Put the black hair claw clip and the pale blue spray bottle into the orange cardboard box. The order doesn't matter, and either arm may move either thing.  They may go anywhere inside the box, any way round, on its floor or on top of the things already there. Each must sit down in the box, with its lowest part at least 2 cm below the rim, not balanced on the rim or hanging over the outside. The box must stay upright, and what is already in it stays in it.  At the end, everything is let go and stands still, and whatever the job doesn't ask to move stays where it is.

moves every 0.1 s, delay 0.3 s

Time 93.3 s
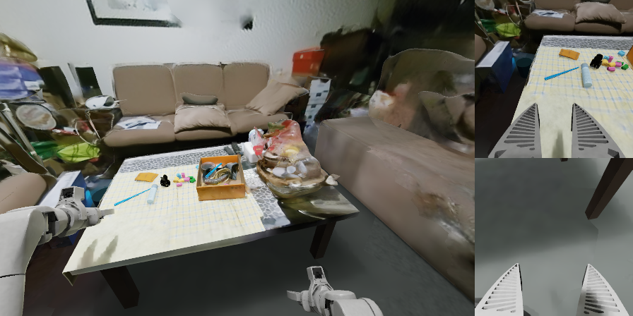C530 R566717348501586550600498500119e553611230 L367643386480566573596498528064e407599249 E500530

B521500489
B521500489
B522500488
B522501488
B522501489
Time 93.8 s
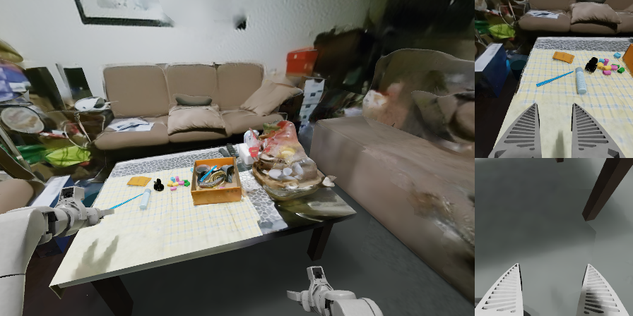C530 R565716349502586550600498500119e552610232 L366643389480566573596498527064e406598252 E500530

B522501489
B522501489
B522500489
B522500488
B522500488
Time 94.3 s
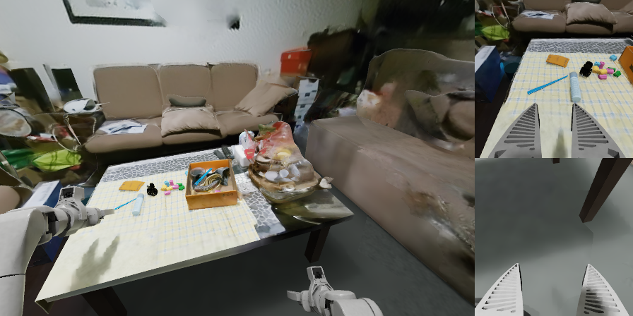C530 R562717351501586550600498500119e549611233 L363644389480566573596498528064e403599252 E500530

B522500488
B522500489
B522501489
B521501489
B521501489
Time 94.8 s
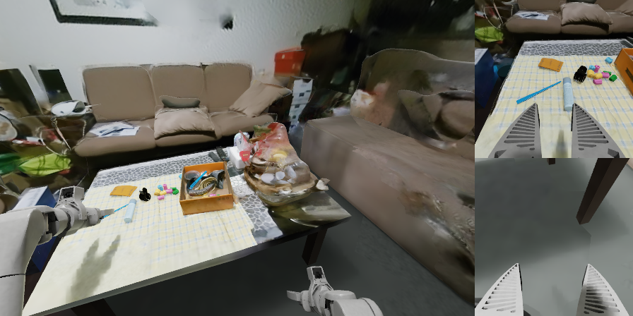C530 R568712351501586550600498501119e555606233 L369639389480566573596498528064e410594252 E500530

B521501488
B522500488
B522500488
B522500489
B522500489
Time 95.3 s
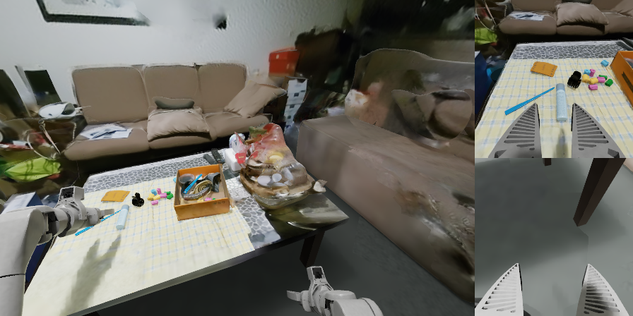C530 R566715349501586551600498501119e554609231 L367642387480566573596498528064e408597250 E500530

B517500492
B512500495
B507500498
hold
hold
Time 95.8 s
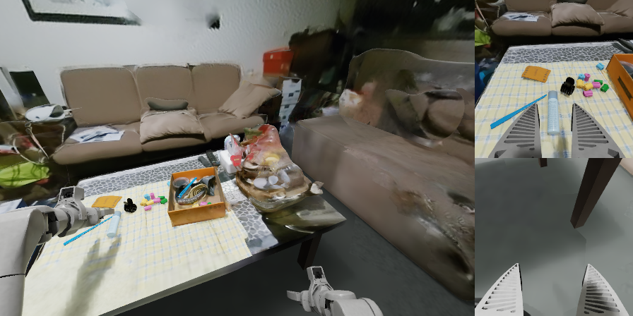C530 R565714350501586550600498501119e552609232 L366641388480566573596498528064e406597251 E500530

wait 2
L499508502
L498515505499500500500
L496530511498500499500
L492539517498499500500
L492540517
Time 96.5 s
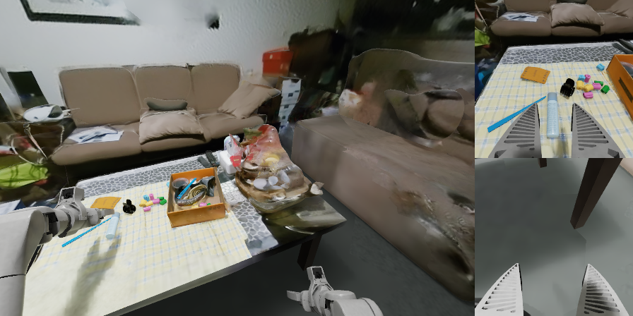C531 R565717346501586551600498501119e553612228 L365645384480565573596498528064e407600247 E500530

L493536516498500500500
L495529513
L494520511
L496515508
L498511506499500501500
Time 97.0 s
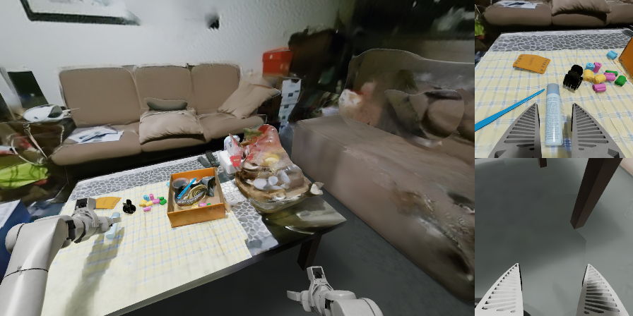C531 R565717346501586551600498501119e553612228 L363665391480568570596498529064e407598254 E500530

L499505504
L499501502
hold
hold
hold
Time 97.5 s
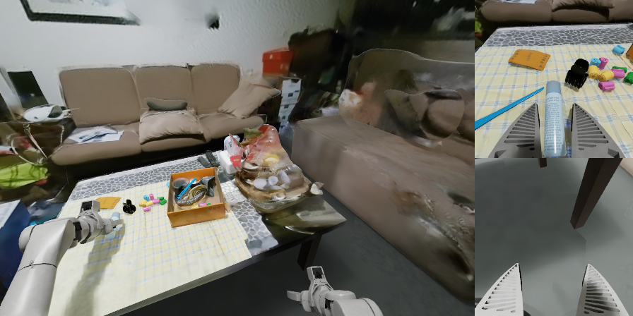C531 R565717346501586551600498501119e553612228 L362671394480569570596498529064e407597258 E500530

L499500500500500500460
L499500500500500500460
L500500500500500500460
L500499500500500500470
L500499500500500500471
L500500500500500500471
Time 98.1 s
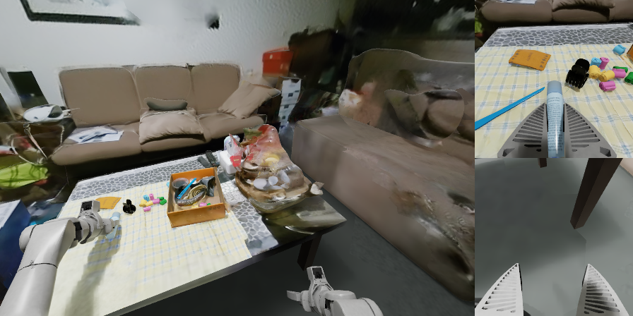C531 R565717346501586551600498501119e553612228 L361671394480569570596499529030e407597258 E500530

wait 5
L500491500
L500482500
L499462500
L500447500
L504435502
L506431503500501500490
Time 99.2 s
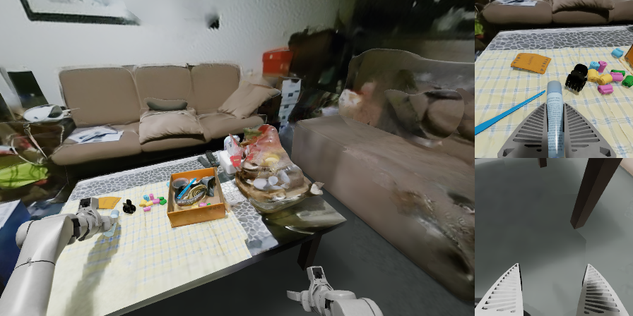C531 R565717346501586551600498501119e553612228 L361666394480569569596499529029e406596259 E500530

L531455510500508499490
L556480517499514499490
L569497518498517499490
L568498518499517499490
L567499518498517499490
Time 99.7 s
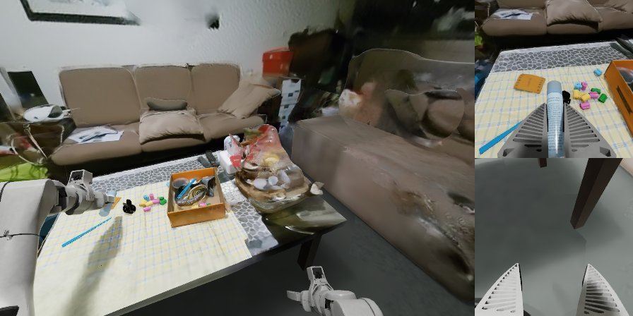C531 R565717346501586551600498501119e553612228 L366640396482569570597499525029e402592261 E500530

L567498519499517499490e493484518
L565497519499517499490e494482520
L561497519499516500490
L564495521499516499490
L566495521499517499490
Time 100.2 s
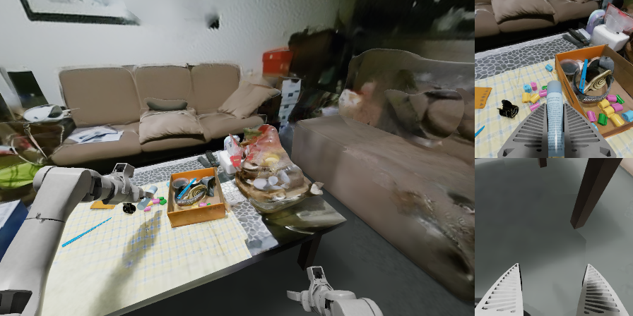C531 R565717346501586551600498501119e553612228 L406641406508573568600498491029e401586270 E500530

L565494521499517499490
L564493522499516499490
L560492522500515500490
L557492522500514500490
L541492517500510500490
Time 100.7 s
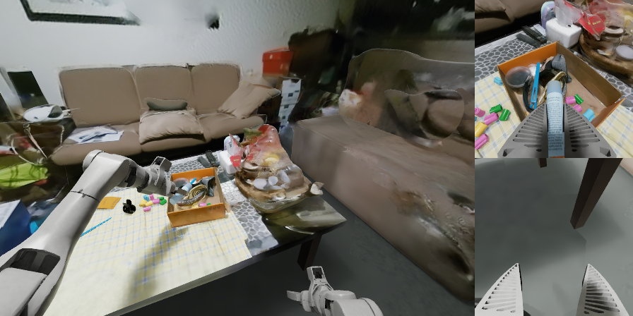C531 R565717346501586551600498501119e553612228 L440643414528575559592496461029e403578284 E500530

L527491513501507499490
L514495507501503500490
L505498503
hold
hold
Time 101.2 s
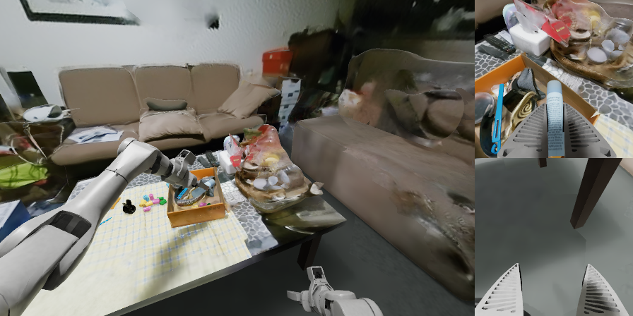C531 R565717346501586551600498501119e553612228 L461641421538576552583496445029e410569297 E500530

hold
L500507499
L500513499
L500527499
L501538499501501499490
L501540498
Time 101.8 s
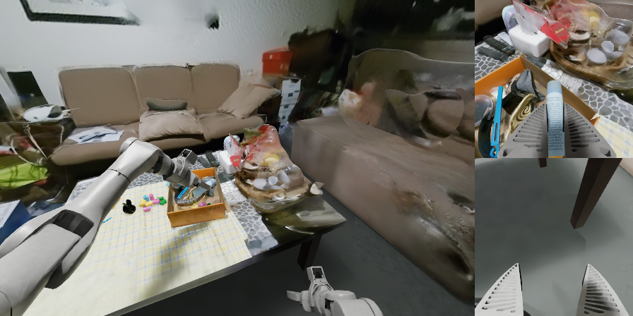C531 R565717346501586551600498501119e553612228 L462642422538576553583497444029e411569298 E500530

L501537497
L502529498
L502523498
L501517499
L501514499
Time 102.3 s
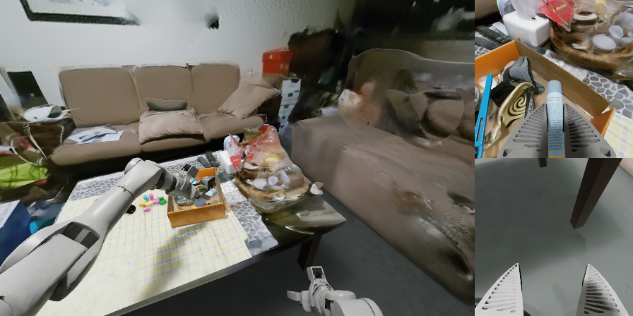C531 R565717346501586551600498501119e553612228 L462658421539575553583497444029e413574297 E500530

L501508499501500500523
L501503499501500500523
L500501500500500500521
hold
hold
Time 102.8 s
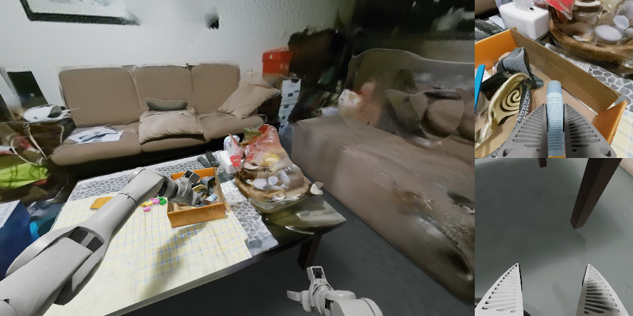C531 R565717346501586551600498501119e553612228 L463664421539575553583497444040e415575297 E500530

hold
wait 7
L500491499
L500482499
L497465497
L496451495
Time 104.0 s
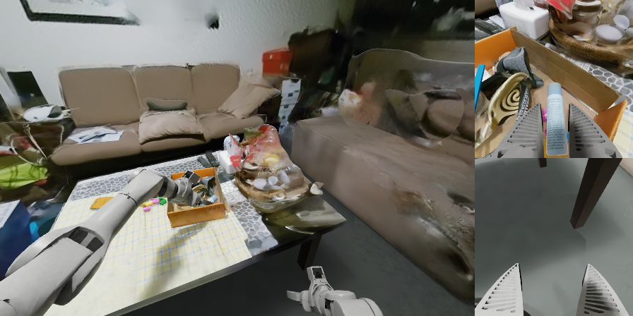C531 R565717346501586551600498501119e553612228 L463664421539575553583497444051e414575296 E500530

L479449494501496499500
L463455492502493499500
L445484488501490500506
L435505487501488500506
L432516485501487501506
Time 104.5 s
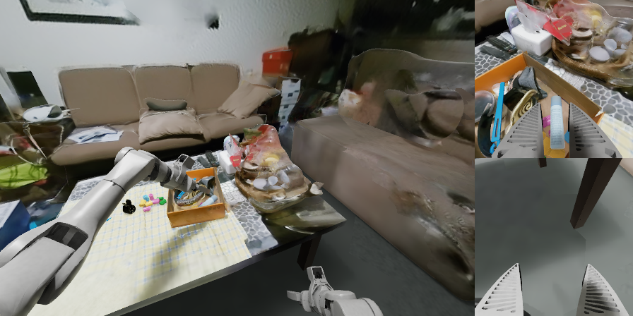C531 R565717346501586550600498501119e553612228 L458642420538573556584497446051e408573293 E500530

L434517485501487501500
L435515487502488500505
L434514487502488500500
L434515487502487500505
L435516487502487500500
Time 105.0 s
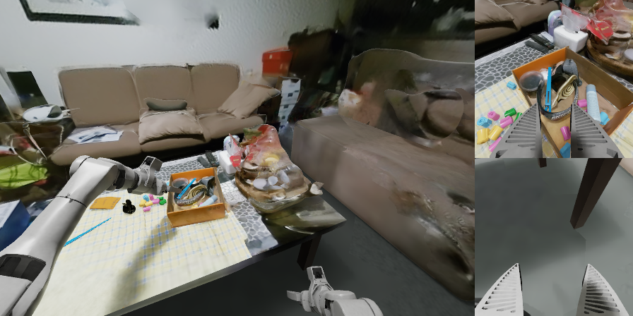C531 R565717346501586550600498501119e553612228 L424642416524571567594500466060e399578278 E500530

L435517487502487500506
L434517488502487501500
L440518489502488501505
L444518490502489501500
L461518492501493501500
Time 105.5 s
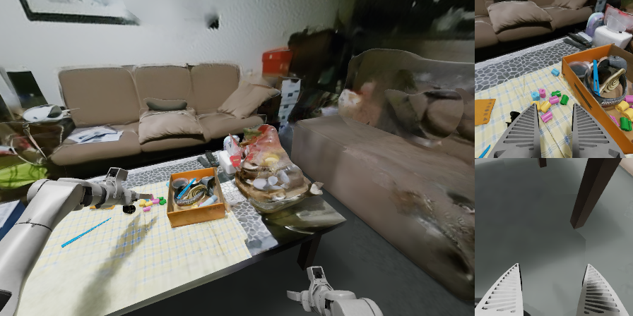C531 R565717346501586550600498501119e553612228 L393646412509567574599502487066e395581267 E500530

L477516495500496500500
L489509497
L496502499
L498499500
hold
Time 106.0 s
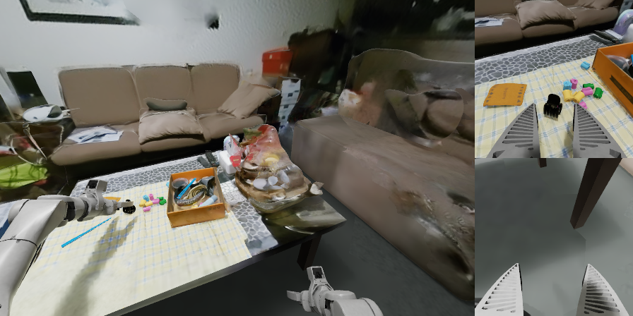C531 R565717346501586550600498501119e553612228 L370655408497565576600503502071e395583264 E500530

L498499500
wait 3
L499504504
L499508508
L501516515500499501500
L501522520
L501520520500499500500
L500514518
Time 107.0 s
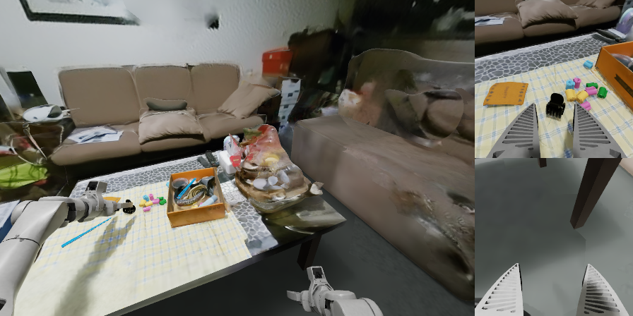C531 R565717346501586550600498501119e553612228 L368657409496565576600503503071e395582265 E500530

L501509514500499500500
L501506511
L500505508
L500503506
L502501503
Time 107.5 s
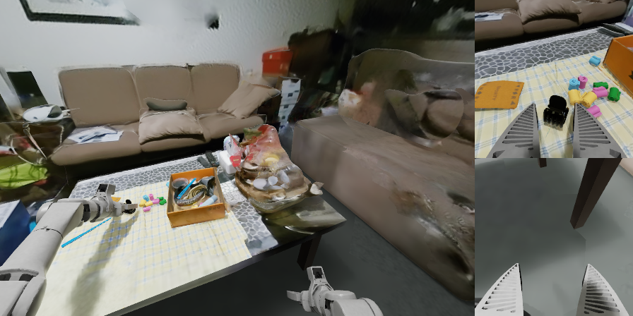C531 R565717346501586550600498501119e553612228 L368666417494566575600504504071e399580277 E500530

L502501501
L502501500
L502501500
L502501500
L502501500
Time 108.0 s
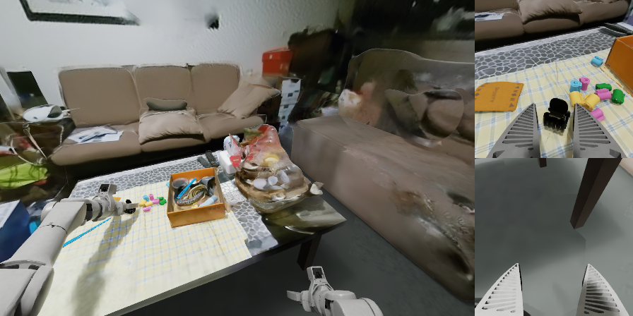C531 R565717346501586550600498501119e553612228 L368667419494565575600504505071e400578281 E500530

hold
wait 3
L500501499499500500460
L500501499499500500460
L499499500500500500460
L499500500500500500460
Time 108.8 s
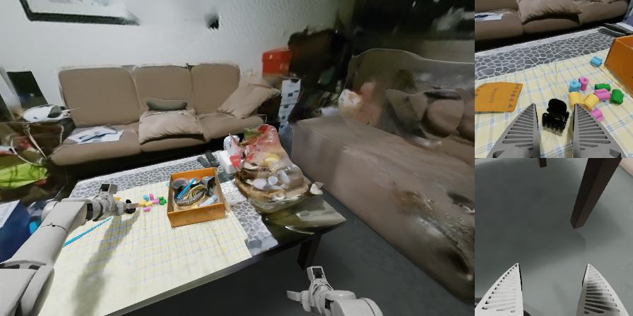C531 R565717346501586550600498501119e553612228 L368668419494566575600504504060e400578281 E500530

L499500500500500500460
L499500500500500500460
hold
hold
hold
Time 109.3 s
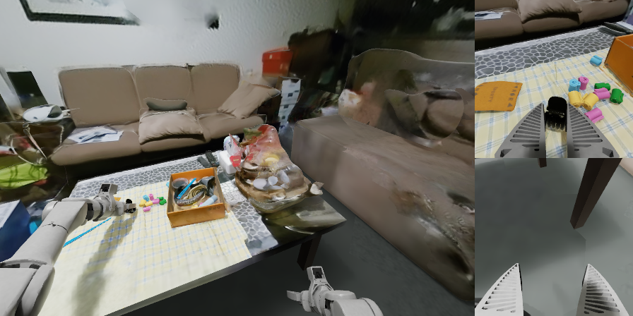C531 R565717346501586550600498501119e553612228 L368668419494566575600504504040e400578281 E500530

hold
L500493500
L501485500
L508472498
L515463497500498499490
L532461495500497499490
L547463493500497499490
L563472492500497498490
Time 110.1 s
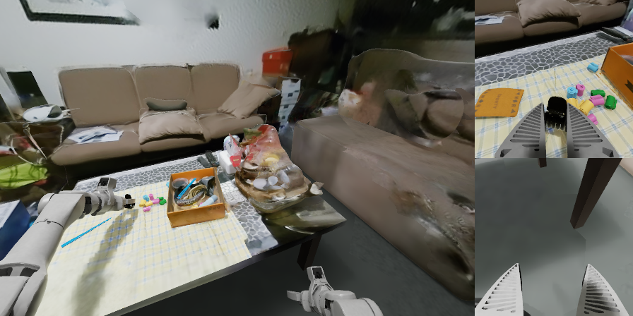C531 R565717346501586550600498501119e553612228 L369661420494566575600505504040e399579278 E500530

L569479491500497498490
L575487491500497498490
L576491492501497498490
L576495492501496498490
L575498491500496498490
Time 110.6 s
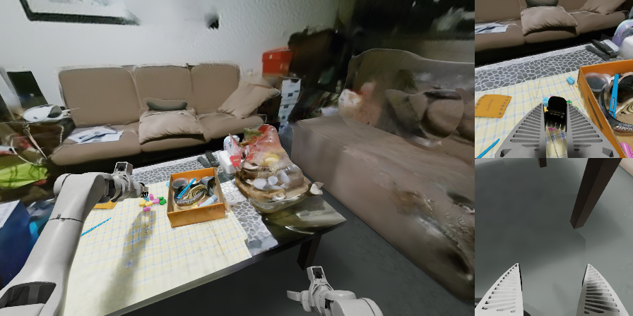C531 R565717346501586550600498501119e553612228 L394641417487565575599505512040e409591272 E500530

L571500492500497497490
L565501492500497498490
L547502493500497498490
L533502495
L515501498e506501499
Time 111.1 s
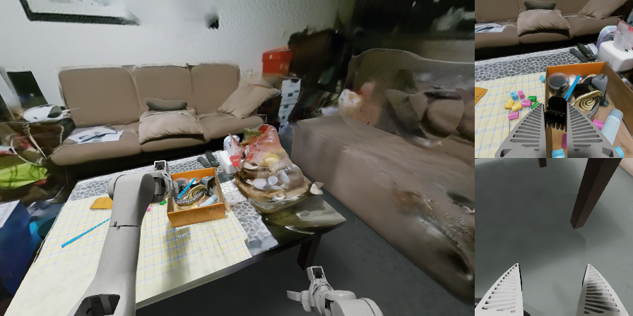C531 R565717346501586550600498501119e553612228 L428638413482564575598504519040e432603274 E500530

L505500499
hold
hold
L502501500
L502501500
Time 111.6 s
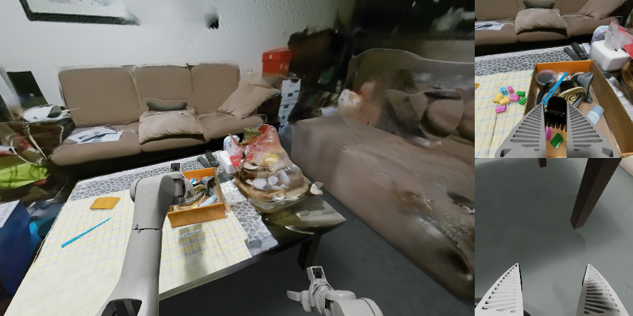C531 R565717346501586550600498501119e553612228 L439639412482564575598503521040e441604274 E500530

hold
hold
hold
hold
L500506500
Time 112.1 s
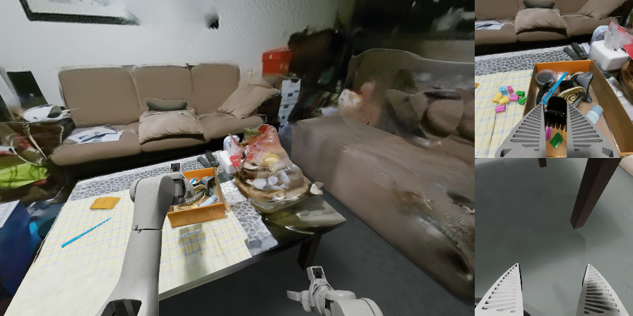C531 R565717346501586550600498501119e553612228 L439639412482564575598502521040e441605273 E500530

L500512500
L501524499
L502534499
L500536498
L498534498
L498526499
L498521499
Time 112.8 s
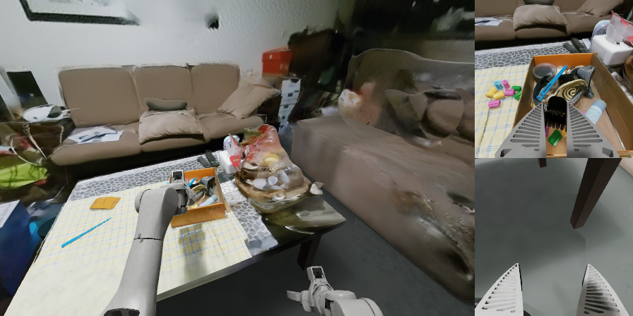C531 R565717346501586550600498501119e553612228 L440649412483564575598502521040e440606270 E500530

L498514500
L499512500
L499506500500500501523
L499502500500500501523
L499500500500500501521
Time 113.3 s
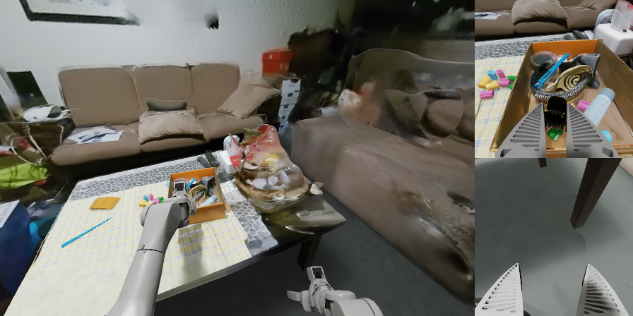C531 R565717346501586550600498501119e553612228 L439660412482564575598502522040e439607267 E500530

hold
hold
hold
hold
hold
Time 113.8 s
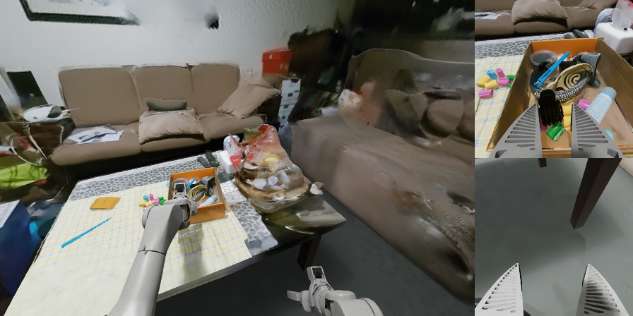C531 R565717346501586550600498501119e553612228 L439661412482564575598502522061e439607267 E500530

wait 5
L500493499
L501487499
L500470497
L499455495
L503450490
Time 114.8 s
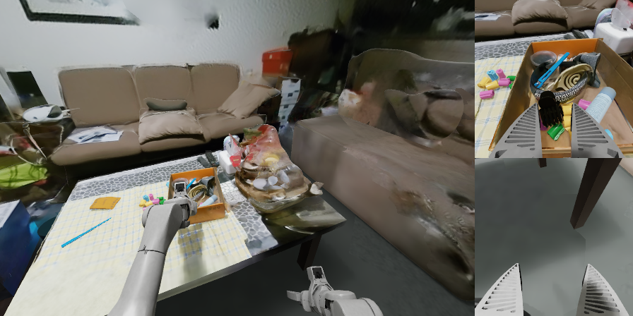C531 R565717346501586550600498501119e553612228 L440660412482564575598503521061e439607267 E500530

L505452485
L505466487
L504478491
L502489496
L501495499
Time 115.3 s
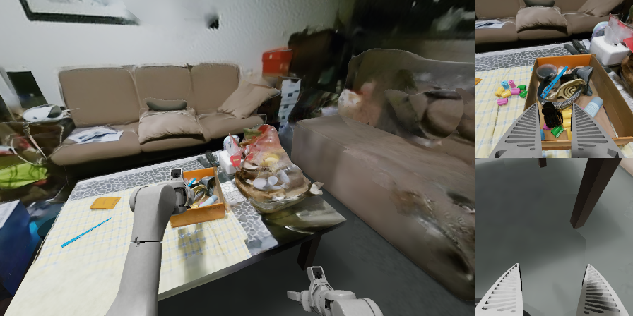C531 R565717346501586550600498501119e553612228 L440642407481564574598503522061e442607268 E500530

L500498500
L500498501
L500498501
L500498501
hold
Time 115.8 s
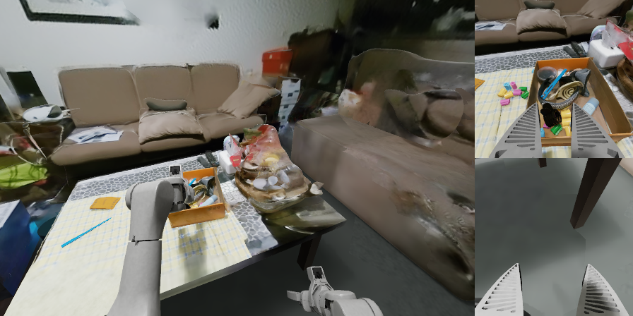C531 R565717346501586550600498501119e553612228 L441637404481564574598503522061e443607268 E500530

hold
hold
hold
hold
hold
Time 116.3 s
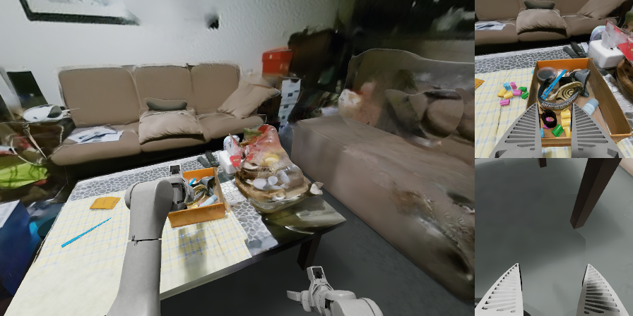C531 R565717346501586550600498501119e553612228 L441636404482564575598503522061e443607268 E500530

hold
hold
hold
hold
hold
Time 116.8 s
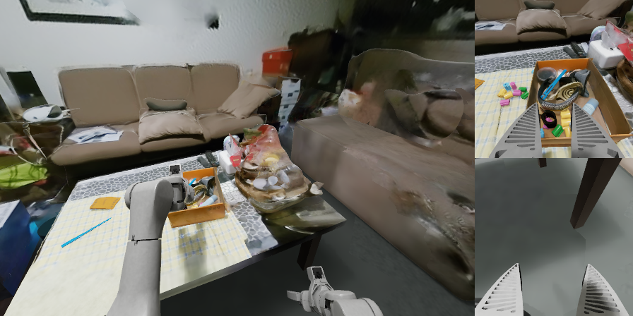C531 R565717346501586550600498501119e553612228 L441636405482564575598503522061e443607269 E500530

hold
hold
hold
hold
hold
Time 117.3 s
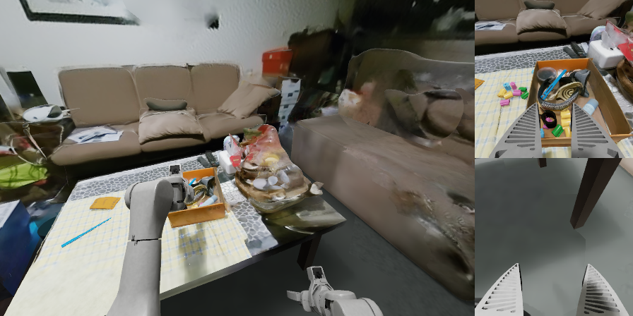C531 R565717346501586550600498501119e553612228 L441636405482564575598503522061e443607269 E500530

done
